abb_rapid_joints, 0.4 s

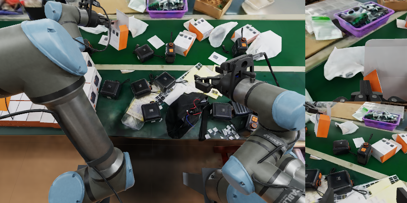R joints -49 -54 -151 -13 78 10, 409 -176 266, 74 34 -58, 42 -91 -1, 88. L joints -68 -124 -92 -22 47 48, 804 257 167, 60 -52 -61, -64 -76 1, 2. Camera 76 8 752, 40 2 -92, 2 -100 -2
T_ROB_R: MoveAbsJ [-48.6,-53.9,-150.7,-13.1,77.6,10.3], vmax, fine, tool0;
T_ROB_R: g_MoveTo 87.6;
T_ROB_L: MoveAbsJ [-68.4,-124.4,-92.5,-22.2,46.9,48.3], vmax, fine, tool0;
T_ROB_L: g_MoveTo 1.6;

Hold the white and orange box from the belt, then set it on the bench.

T_ROB_L: MoveAbsJ [-67.1,-125.2,-94.1,-16.8,41.6,48.1], vmax, fine, tool0;
T_ROB_L: g_MoveTo 0.0;
